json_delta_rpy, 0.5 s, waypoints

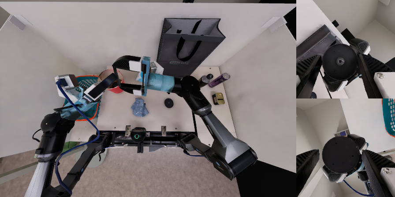R 271 80 421, 15 99 3, -32 8 -95, 84. L 267 103 423, 67 -73 13, -53 -34 78, 71. Camera 110 -25 690, 28 0 -96, 1 -100 0

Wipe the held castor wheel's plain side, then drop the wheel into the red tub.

{"right": {"position": {"x": 2.0, "y": -3.1, "z": -1.5}, "rotation": {"roll": -0.1, "pitch": -0.2, "yaw": 0.1}, "grip": 0.91}, "left": {"position": {"x": -1.0, "y": 2.4, "z": -0.2}, "rotation": {"roll": 0.0, "pitch": -0.1, "yaw": 0.0}, "grip": 0.59}}
